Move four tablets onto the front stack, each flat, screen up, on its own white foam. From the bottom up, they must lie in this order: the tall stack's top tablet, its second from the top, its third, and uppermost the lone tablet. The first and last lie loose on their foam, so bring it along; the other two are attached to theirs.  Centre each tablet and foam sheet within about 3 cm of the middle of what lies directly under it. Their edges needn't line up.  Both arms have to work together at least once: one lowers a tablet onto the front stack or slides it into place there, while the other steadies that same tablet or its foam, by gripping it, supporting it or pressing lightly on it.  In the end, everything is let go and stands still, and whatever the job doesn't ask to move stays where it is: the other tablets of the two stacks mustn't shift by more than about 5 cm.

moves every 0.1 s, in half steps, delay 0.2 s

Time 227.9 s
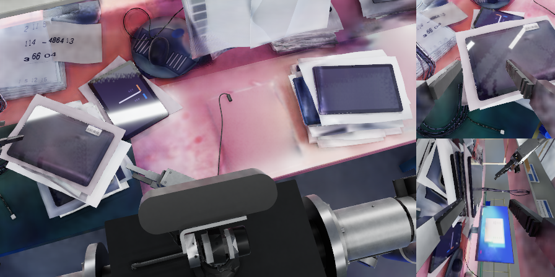C567 R451759341409506542495400502060e590759289 L376752366539577551580500440059e365738278

hold
hold
hold
hold
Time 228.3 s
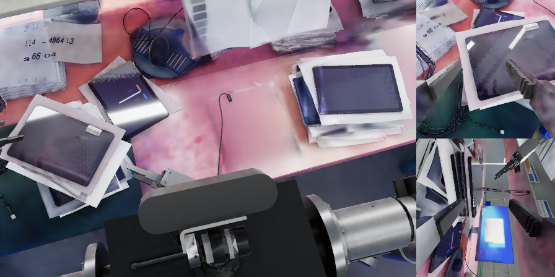C567 R451759341409506542495400502060e590759289 L376752366539577551580500440059e365738278

hold
hold
hold
hold
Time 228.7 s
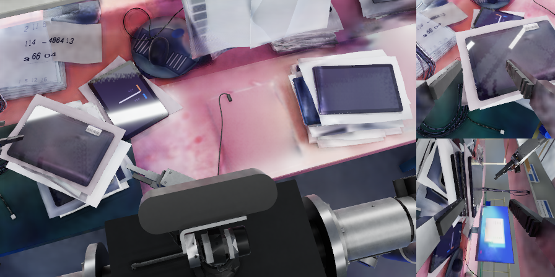C567 R451759341409506542494400502060e590759289 L376752366539577551580500440059e365738278

done
